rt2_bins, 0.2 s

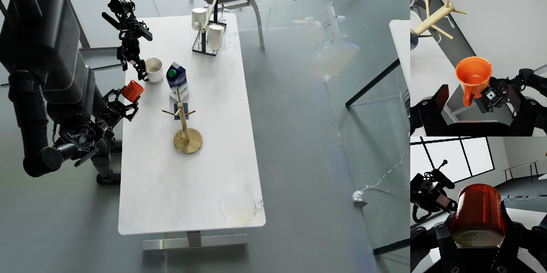R 291 -110 267, 59 80 5, 78 -55 -30, 66. L 295 -38 286, 12 -99 -6, -53 -11 84, 88. Camera 562 -919 1443, 1 46 -89, 100 -3 0

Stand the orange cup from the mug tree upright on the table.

0 126 132 130 136 131 128 181 129 128 127 129 127 128 0
